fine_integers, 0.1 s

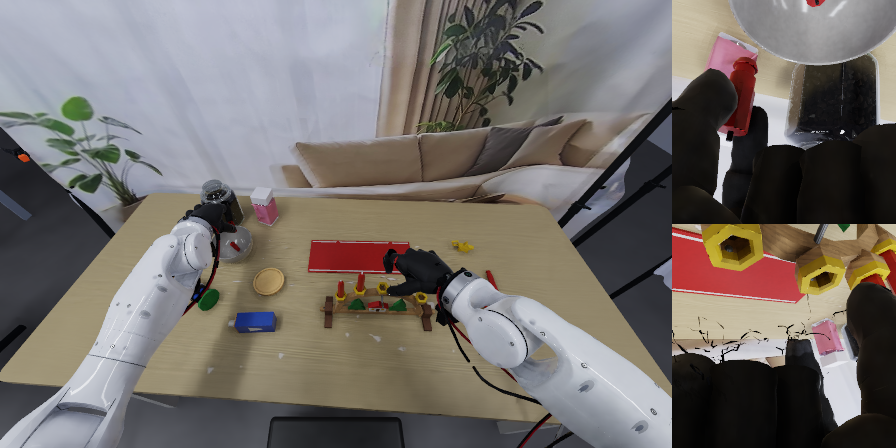R 388 -134 194, 4 76 -65, -100 3 -3, 34, tips 6 -125 205, 17 -162 196, -4 -128 129, 4 -129 100, 23 -132 101. L 599 296 154, 38 -52 -76, 81 59 1, 12, tips -6 150 190, 1 160 180, -21 138 96, -6 135 87, 10 128 81. Camera 90 -17 708, 67 1 -74, 1 -100 -1
38803,-13449,19435,-16828,17061,7416,3440,612,-12532,20519,1667,-16201,19587,-408,-12809,12855,436,-12866,10021,2341,-13157,10111,59921,29628,15424,11327,22050,-4063,1214,-603,15036,18978,71,16036,18027,-2065,13839,9602,-590,13490,8681,1048,12775,8071

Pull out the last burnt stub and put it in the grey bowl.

38803,-13458,19416,-16815,17063,7401,3834,623,-12538,20514,1677,-16173,19571,-408,-12809,12855,435,-12866,10021,2341,-13157,10111,60445,30980,13817,11052,22217,-4000,0,-653,15029,18991,67,16050,18037,-2065,13839,9602,-590,13491,8680,1044,12779,8066
